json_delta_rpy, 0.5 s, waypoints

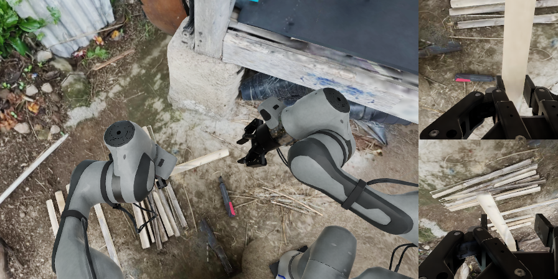R 397 -243 431, 22 48 -85, -89 45 3, 58. L 465 -9 354, -2 -15 -99, 99 -12 -1, 26. Camera 144 -8 1271, 36 -18 -91, -45 -89 0

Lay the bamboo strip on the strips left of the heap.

{"right": {"position": {"x": -27.4, "y": -30.5, "z": -102.1}, "rotation": {"roll": -6.2, "pitch": 6.1, "yaw": -24.6}, "grip": 0.66}, "left": {"position": {"x": 19.8, "y": 116.5, "z": -83.8}, "rotation": {"roll": -0.4, "pitch": -0.4, "yaw": 28.2}, "grip": 0.00}}
